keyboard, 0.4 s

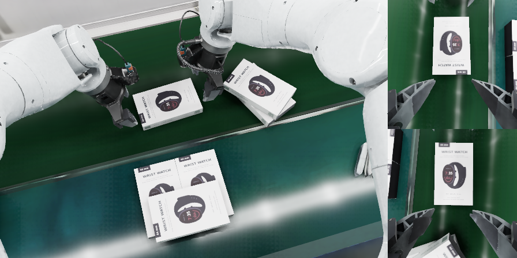R 21 729 462, -20 98 -7, -32 1 95, 79. L -159 734 396, 29 95 10, 32 0 -95, 78. Camera 787, 0 91 42, 100 0 0

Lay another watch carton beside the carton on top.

R> a2 f22 w1 i1 L> d3 f22 w2
